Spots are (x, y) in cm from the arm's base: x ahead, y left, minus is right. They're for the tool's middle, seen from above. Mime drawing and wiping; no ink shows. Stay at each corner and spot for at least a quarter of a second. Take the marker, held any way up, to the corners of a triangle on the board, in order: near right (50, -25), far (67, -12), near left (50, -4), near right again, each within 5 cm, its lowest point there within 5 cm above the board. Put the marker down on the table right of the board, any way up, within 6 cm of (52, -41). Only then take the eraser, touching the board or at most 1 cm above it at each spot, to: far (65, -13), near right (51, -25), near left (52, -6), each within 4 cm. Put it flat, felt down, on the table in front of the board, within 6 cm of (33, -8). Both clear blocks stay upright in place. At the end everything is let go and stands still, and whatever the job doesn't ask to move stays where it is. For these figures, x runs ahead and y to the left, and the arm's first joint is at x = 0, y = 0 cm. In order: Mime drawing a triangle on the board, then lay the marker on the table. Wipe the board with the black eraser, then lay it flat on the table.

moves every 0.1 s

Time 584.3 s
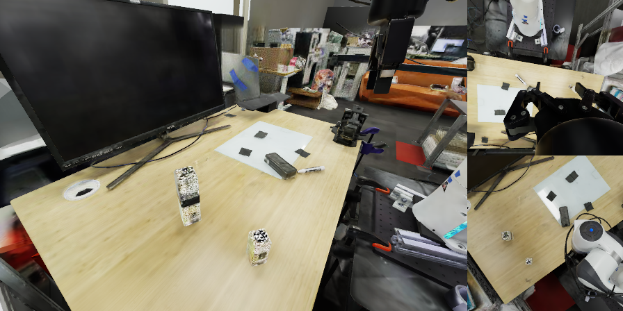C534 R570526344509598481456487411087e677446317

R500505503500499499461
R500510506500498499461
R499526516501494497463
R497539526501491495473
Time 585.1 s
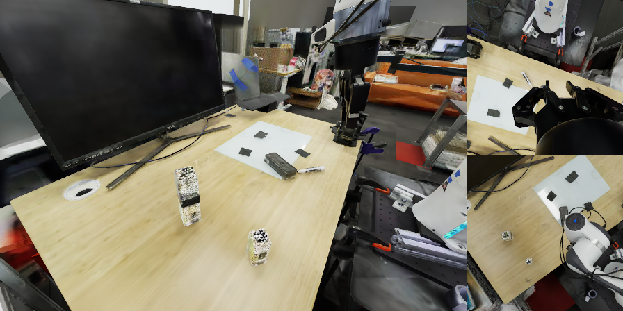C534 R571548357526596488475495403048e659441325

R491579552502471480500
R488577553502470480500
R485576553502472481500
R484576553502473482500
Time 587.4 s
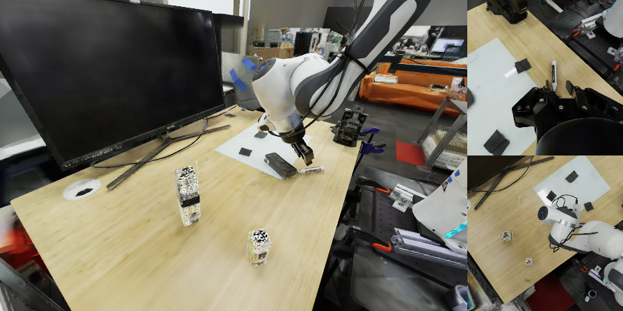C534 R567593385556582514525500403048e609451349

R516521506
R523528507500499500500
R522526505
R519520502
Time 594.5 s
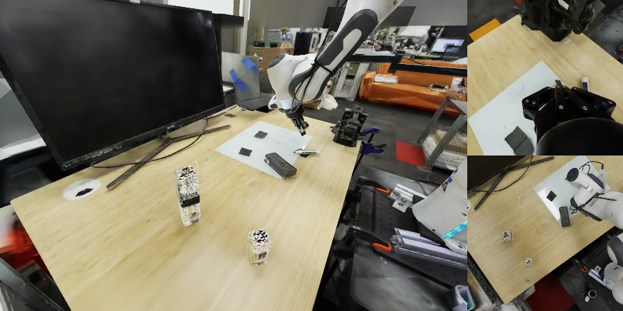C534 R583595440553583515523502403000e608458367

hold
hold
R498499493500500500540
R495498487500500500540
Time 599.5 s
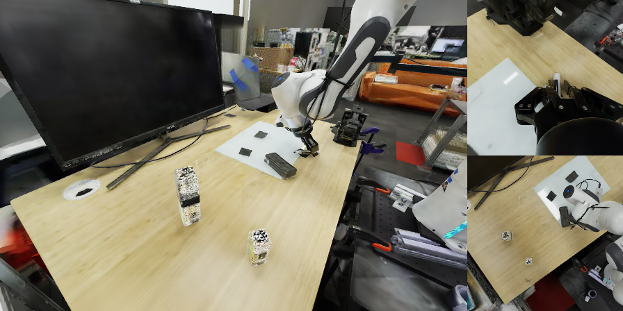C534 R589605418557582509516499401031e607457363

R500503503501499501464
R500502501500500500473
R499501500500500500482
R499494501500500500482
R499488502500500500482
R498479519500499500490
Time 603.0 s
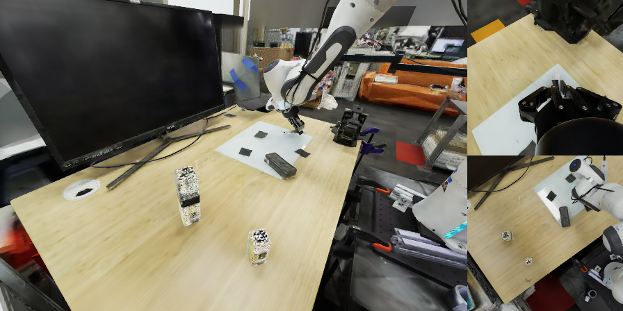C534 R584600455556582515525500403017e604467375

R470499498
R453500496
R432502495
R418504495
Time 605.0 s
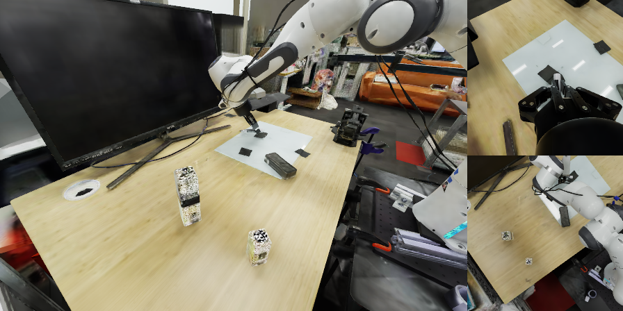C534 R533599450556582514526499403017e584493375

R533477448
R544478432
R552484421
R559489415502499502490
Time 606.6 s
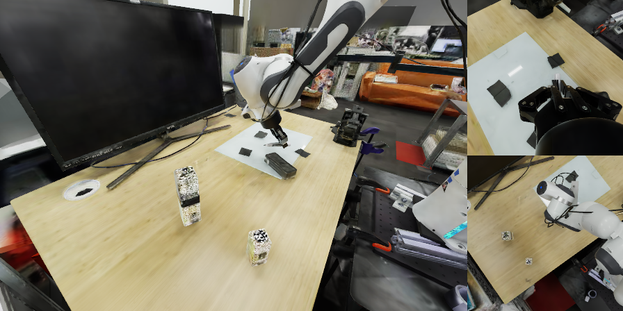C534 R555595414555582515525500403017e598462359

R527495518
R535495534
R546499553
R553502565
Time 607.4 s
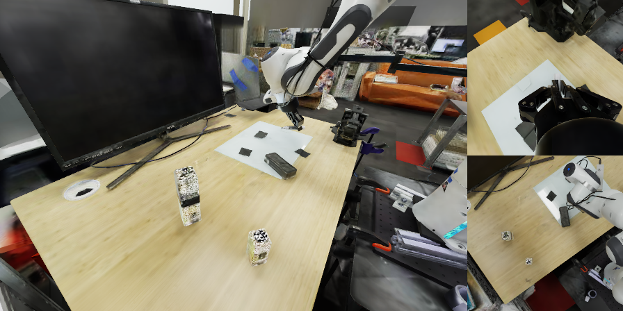C534 R579591446554583516524503403017e607460368

R526533538497498498490
R516534527497498497490
R507527516498498497490
R502520510498498497490
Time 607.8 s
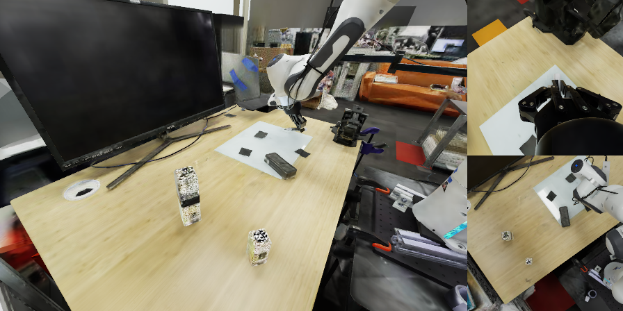C534 R584597453554583515524502403017e607463373

R501514507498498497490
R502511506498498497490
R503511505498498497490
R503511504498498497490
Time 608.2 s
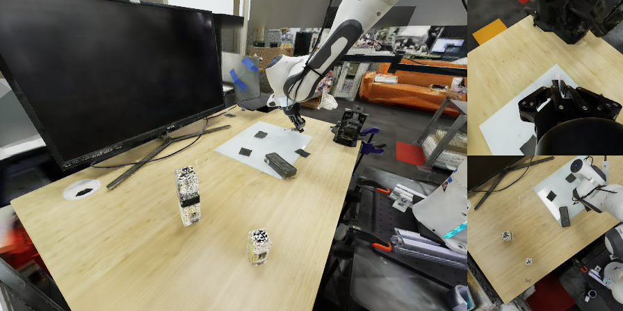C534 R584598454554583515525502403017e606464373

R506510509498499497490
R508508514
R513504528
R518501539
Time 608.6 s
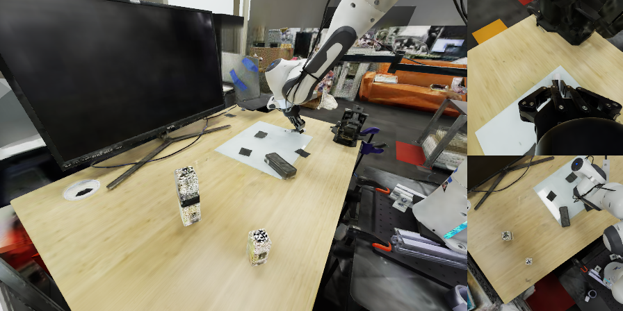C534 R586600458555582515526500404017e605467376

R526500556
R531500568
R532504570
R529508568
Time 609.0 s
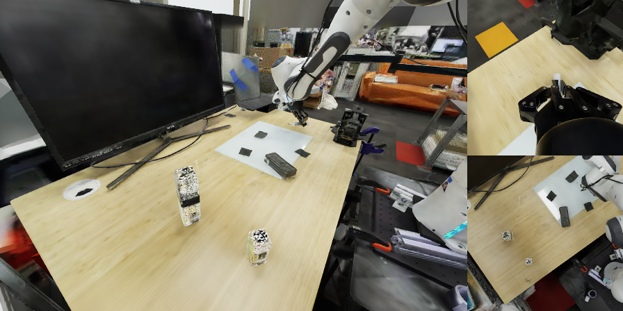C534 R596599477556581516526501404017e606472383

R519517551
R510523536
R501523519
R495520508
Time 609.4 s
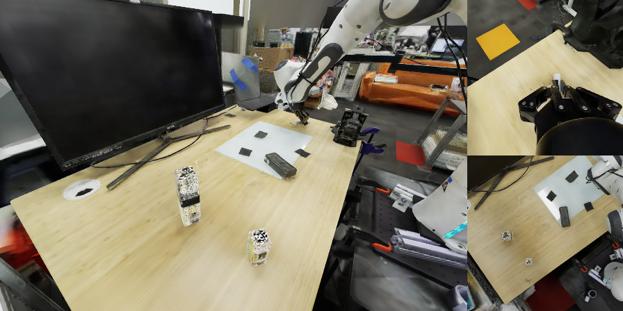C534 R601604488557581516526500404017e607480390

R494513503
R494506501
R495502500
R495501499499501503490
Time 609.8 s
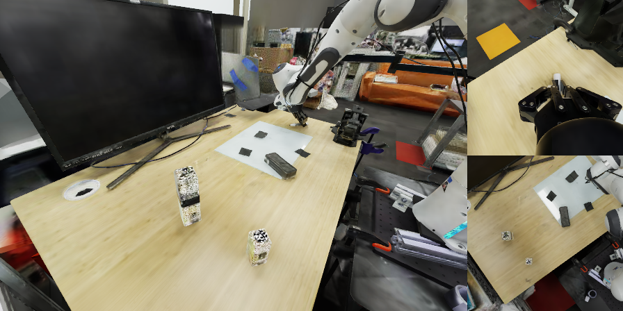C534 R600606489557581516527500404017e606482391

R496501498499501503490
R497502498499501503490
R497501498
R499501498
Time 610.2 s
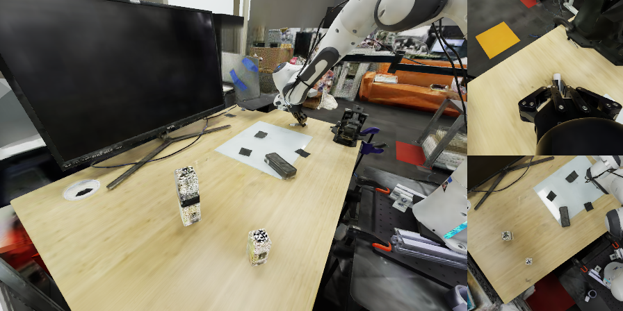C534 R600606489556581515526500404017e606482391

hold
hold
hold
hold
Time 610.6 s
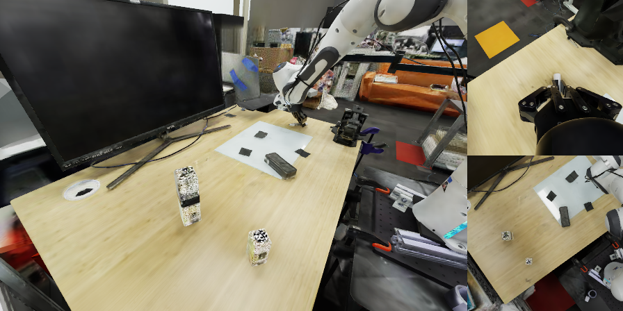C534 R599606489555582515526500403017e606482391

hold
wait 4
R500500498500500500530
R500500498500500500530
R500500498500500500530
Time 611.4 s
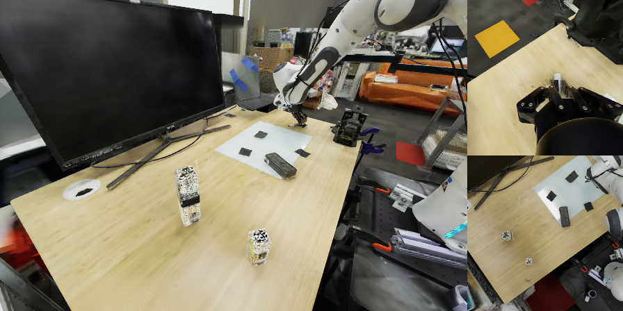C534 R599606489555582515526500404030e606482391

R501499498500500499522
R497493497500500499514
R492486496500500499505
R480471490
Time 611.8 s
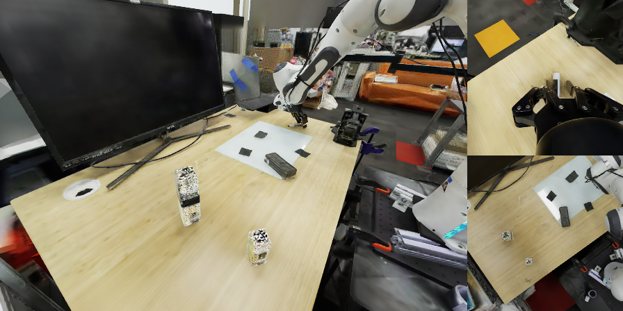C534 R598606489554583515527500404048e606481391

R469457483
R459450461500505499539
R453449441500508499540
R454461423501518502537
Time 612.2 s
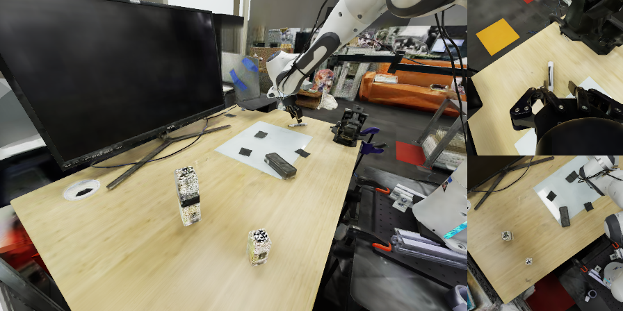C534 R587596483553584515525501403059e605476386

R459473412502527503528
R465483407503536505520
R469488408504542507511
R470489409505546508500
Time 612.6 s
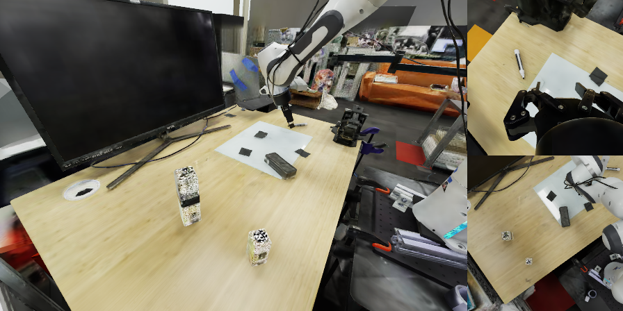C534 R571592453546589498489504401087e604467375

R471488410505548508500
R470487410505549508500
R469487410505549508500
R467488411506547508500
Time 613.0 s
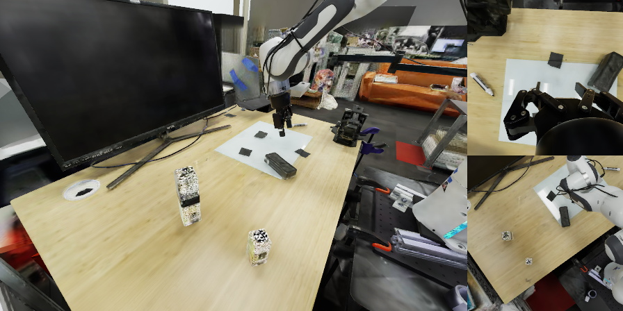C534 R559591426532593481443503418087e607460367

R466489411506545508500
R470490418506537507500
R473490425505531506500
R482491444504522504500
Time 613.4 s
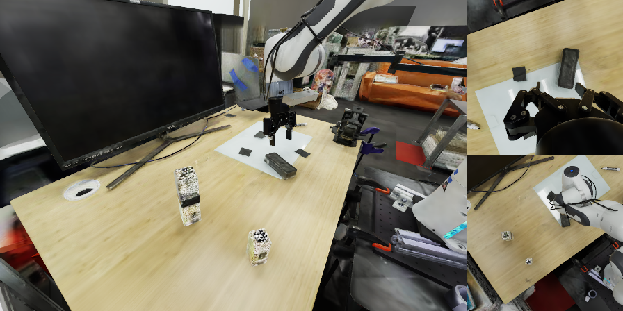C534 R548590402516596477418500443087e611453358

R489492461503515502500
R496493480502509500500
R498495492501506500500
R499496498501504500500
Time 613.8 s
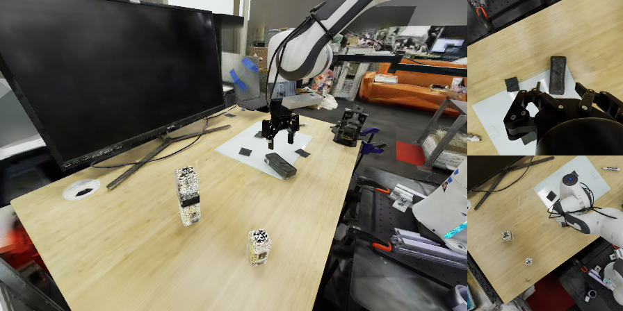C534 R547589395512597477413499450087e613450354

R498497499
R499496499
R499496499
R498496499
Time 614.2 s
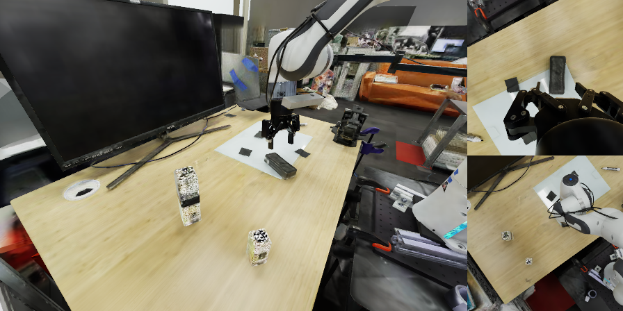C534 R547589395512597477412500452087e614450354

R499497499
R500498499
hold
hold
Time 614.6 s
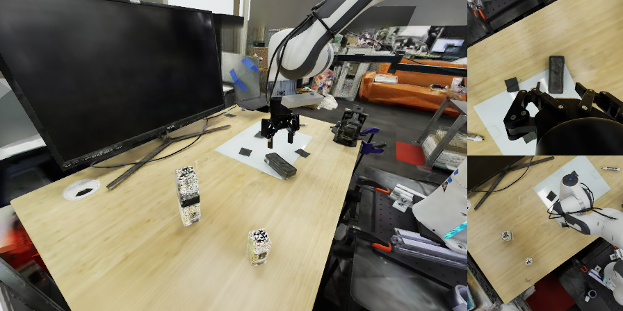C534 R546588394511597478412500453087e614450354

hold
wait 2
R501505498
R501510496
R501522492
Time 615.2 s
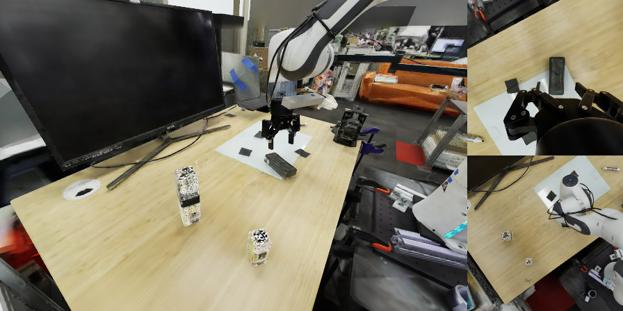C534 R547589393512597477412500452087e614450354

R501533490
R499535492
R497533494
R495527497
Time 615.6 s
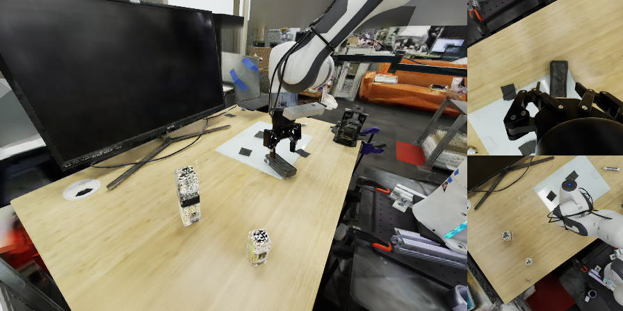C534 R549596390514596477412501452087e611451354

R494521499
R493518500
R494517499
R494518499
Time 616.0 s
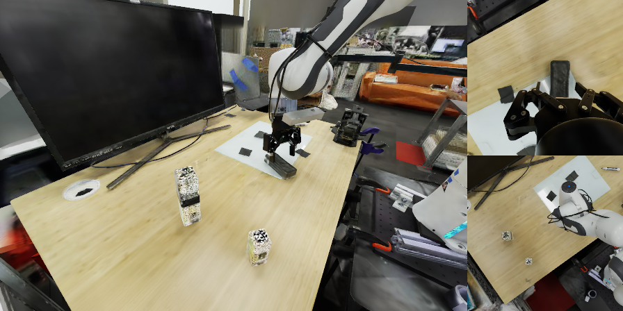C534 R549599390514596477412501453087e609452355

R494519498
R494519498
R494519498
R493515499
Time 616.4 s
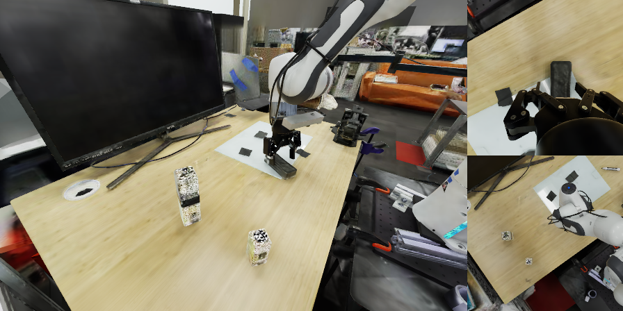C534 R550602389514596477412501453087e608453356

R493512500
R493510500
R492509501
R492509501500499502460
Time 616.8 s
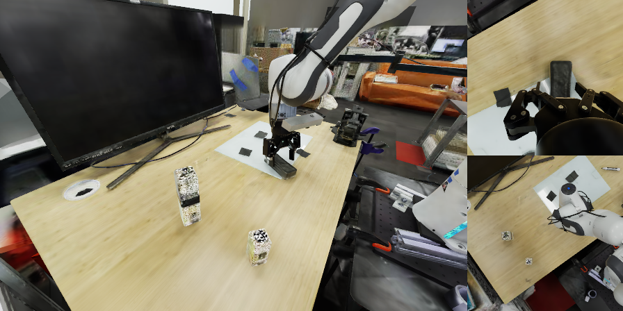C534 R549603389513597478412501453087e608454356

R494508500500499501460
R496506501499499501460
R497503502499499501460
R497501504499500501460
